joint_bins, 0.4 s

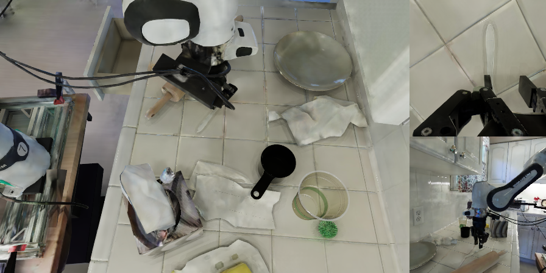R joints 14 5 -7 -125 1 131 -43, 540 67 54, 0 -1 -100, -76 65 -1, 39. Camera 508 -305 595, 3 45 -89, 100 -6 0

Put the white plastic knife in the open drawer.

126 133 127 131 130 131 122 116
